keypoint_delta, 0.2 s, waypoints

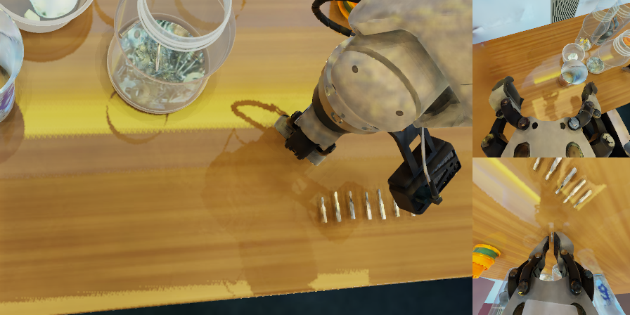R 261 831 223, 0 100 0, -66 0 -75, 8. L -153 629 213, 20 57 80, 97 -2 -22, 120. Camera 847, 22 95 22, 97 -22 0

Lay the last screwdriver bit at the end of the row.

R498503501502500502496500495
